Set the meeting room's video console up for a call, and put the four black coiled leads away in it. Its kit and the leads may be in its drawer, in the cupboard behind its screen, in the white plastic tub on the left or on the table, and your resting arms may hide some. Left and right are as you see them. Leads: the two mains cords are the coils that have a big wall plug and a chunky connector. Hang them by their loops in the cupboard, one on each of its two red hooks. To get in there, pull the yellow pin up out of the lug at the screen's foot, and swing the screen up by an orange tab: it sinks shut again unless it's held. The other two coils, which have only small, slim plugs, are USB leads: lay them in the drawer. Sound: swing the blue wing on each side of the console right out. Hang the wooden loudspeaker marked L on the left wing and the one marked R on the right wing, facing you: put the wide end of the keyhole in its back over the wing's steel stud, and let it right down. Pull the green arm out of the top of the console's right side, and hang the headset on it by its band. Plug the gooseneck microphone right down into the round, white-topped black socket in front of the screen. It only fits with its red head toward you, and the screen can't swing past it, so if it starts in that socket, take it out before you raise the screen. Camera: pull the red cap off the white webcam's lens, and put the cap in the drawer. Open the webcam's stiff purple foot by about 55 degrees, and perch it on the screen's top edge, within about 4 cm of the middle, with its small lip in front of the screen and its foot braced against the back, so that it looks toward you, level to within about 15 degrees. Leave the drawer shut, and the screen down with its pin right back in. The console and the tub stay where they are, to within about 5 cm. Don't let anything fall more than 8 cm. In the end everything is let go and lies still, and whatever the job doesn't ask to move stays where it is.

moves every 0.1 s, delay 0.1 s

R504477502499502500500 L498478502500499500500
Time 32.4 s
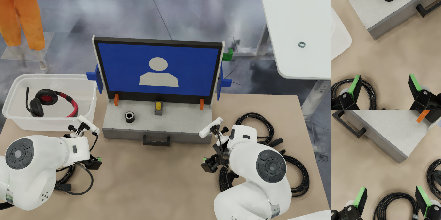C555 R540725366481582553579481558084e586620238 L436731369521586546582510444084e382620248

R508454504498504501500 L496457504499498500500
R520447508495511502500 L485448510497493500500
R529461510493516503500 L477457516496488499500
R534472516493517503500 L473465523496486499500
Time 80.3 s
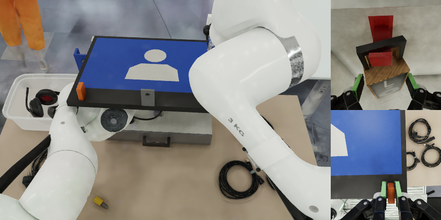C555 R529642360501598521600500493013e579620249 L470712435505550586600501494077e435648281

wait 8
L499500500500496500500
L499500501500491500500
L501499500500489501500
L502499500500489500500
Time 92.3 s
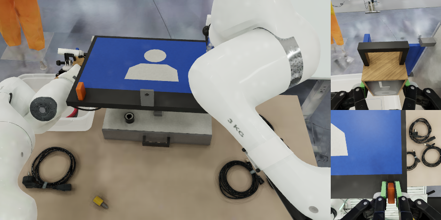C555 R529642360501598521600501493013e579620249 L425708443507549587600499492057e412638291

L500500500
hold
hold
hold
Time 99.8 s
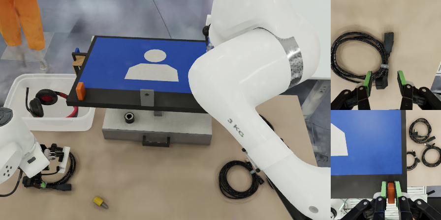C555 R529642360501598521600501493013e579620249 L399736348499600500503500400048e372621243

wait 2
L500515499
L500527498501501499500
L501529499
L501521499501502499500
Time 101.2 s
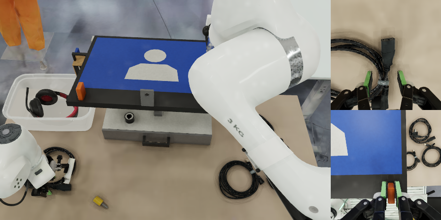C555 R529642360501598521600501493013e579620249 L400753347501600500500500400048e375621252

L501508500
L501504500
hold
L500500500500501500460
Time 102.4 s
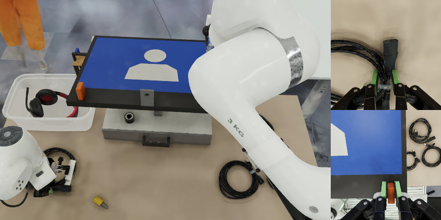C555 R529642360501598521600501493013e579620249 L400755347501600501500501400025e376621253

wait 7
L500478500
L500455500
L510442507505499500490
L518450512510498500490
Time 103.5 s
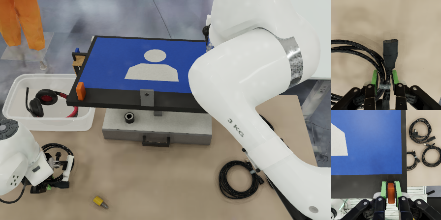C555 R529642360501598521600501493013e579620249 L400747347501600501500501400025e373621248

L531467517515497499490
L534470520517496498490
L534470521518496498490
L534470522518496499490
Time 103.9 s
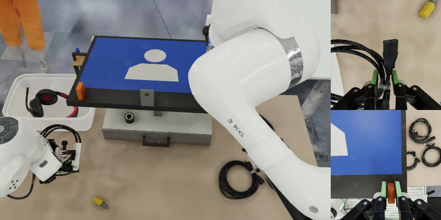C555 R529642360501598521600501493013e579620249 L413728355503597523505523403025e371622237

L534470523519496499490
L534470522518496498490
L533471523518496498490
L533472524518497498490
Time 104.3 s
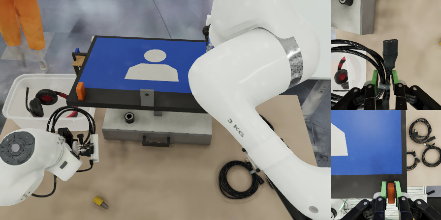C555 R529642360501598521600501493013e579620249 L429715364504588548511547413025e375622234

L530485526517497498490
L526495527515497498490
L520500525512498498490
L522500525512498498490
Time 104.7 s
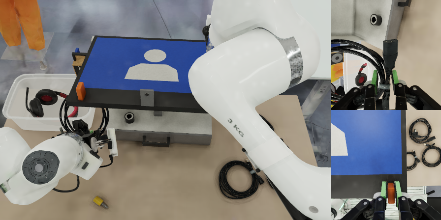C555 R529642360501598521600501493013e579620249 L441710373505575566517565426025e385621237

L522501527513498498490
L524505527513498498490
L521504526511499497490
L515500518508499498490
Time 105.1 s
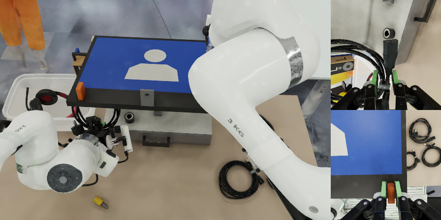C555 R529642360501598521600501493013e579620249 L449712381505564576521574436025e397622245

L517502520509499498490
L519504522510499498490
L526504528513500497490
L500500500500500500490
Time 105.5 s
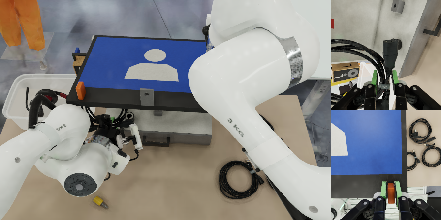C555 R529642360501598521600501493013e579620249 L455715388506554584523581446025e398622255

L500500500500500500490
R502500500 L491500494
R502500500 L500500502
R502500500 L504501501
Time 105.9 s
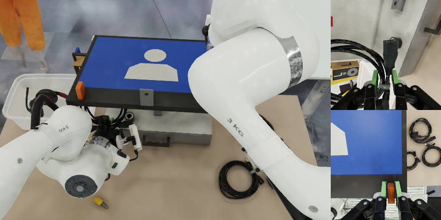C555 R529642360501598521600501493013e579620249 L455715388505554584523581446025e398622256

R502500500 L500497502
R502500500 L500497501
R502500500 L500498501
R502500500
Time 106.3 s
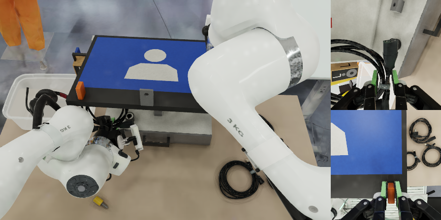C555 R529642360501598521600501493013e579620249 L455715388505554584524581446025e398622257

R502500500
R502500500
R502500500
R502499500 L503501498505500499490
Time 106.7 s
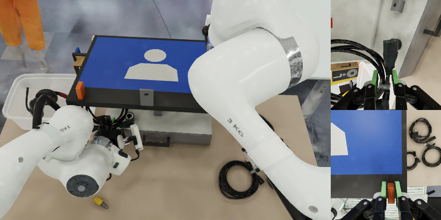C555 R529642360501598521600501493013e579620249 L455715388505554584524581446025e398622256

R502499500 L507502496511500497490
R502499500 L510504495515500497490
R502499500 L511504495514500497490
R502500500 L510504499513499496490
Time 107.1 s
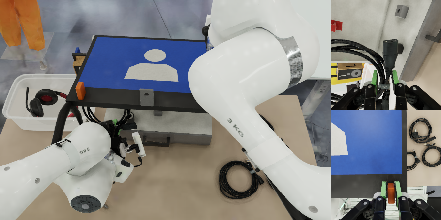C555 R529642360501598521600501493013e579620249 L458716386507541591527587459025e399622256

R502499500 L511504502513500496490
R502499500 L518504509512500497490
R502499500 L522505516510500497490
R502499500 L523503526508500498490
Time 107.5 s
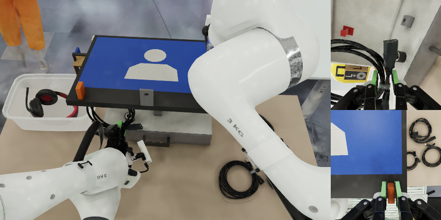C555 R529642360501598521600501493013e579620249 L463717388507524597531592475025e397623264

R502499500 L521503529506501499490
R502500500 L517501532504500499490
R502499500 L515500533
R502499500 L509500521
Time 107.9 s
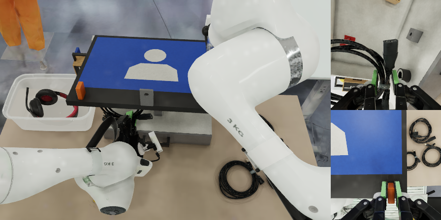C555 R529642360501598521600501493013e579620249 L470718398507517598533593482025e391628284

R502499500 L507500519
R502499500 L507499519
R502499500 L508501524
R502499500 L505503515
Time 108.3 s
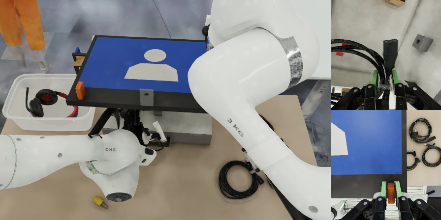C555 R529642360501598521600501493013e579620249 L473717409507516598533593482025e390633293

R502499500 L505501509
R502499500 L506498508
R502499500 L504500512
R502499500 L504502511
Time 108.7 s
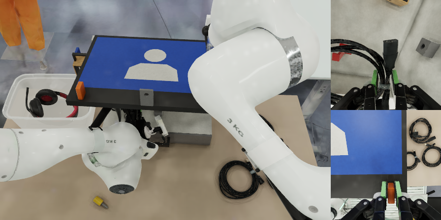C555 R529642360501598521600501493013e579620249 L474718413507516598533593482025e390636297

R502499500 L504501508
R502499500 L505500507
R502500500 L504501507
R502499500 L503502508
